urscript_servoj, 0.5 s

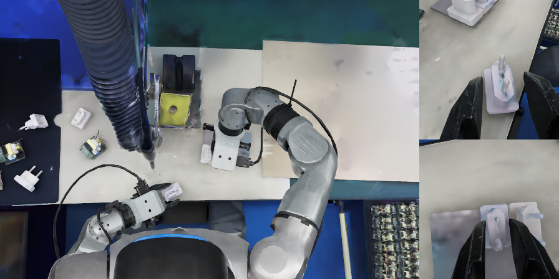R joints -73 -38 94 31 9 -50 71, 192 -93 28, -49 10 -87, 21 98 -1, 19. L joints 32 35 -24 -35 8 10 -34, 107 19 22, 36 -78 -51, -91 -42 1, 33. Camera 142 -4 857, 10 -8 -99, -1 -100 8
servoj([-1.2701, -0.6592, 1.6342, 0.5370, 0.1564, -0.8762, 1.2411]) # right
rq_move(195) # right
servoj([0.5649, 0.6088, -0.4173, -0.6148, 0.1346, 0.1701, -0.5982]) # left
rq_move(153) # left

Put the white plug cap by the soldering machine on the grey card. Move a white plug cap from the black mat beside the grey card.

servoj([-1.3273, -0.7395, 1.6364, 0.4009, 0.2294, -0.8118, 1.2837]) # right
servoj([0.6304, 0.7205, -0.2378, -0.6779, -0.0092, 0.1372, -0.6715]) # left
rq_move(152) # left
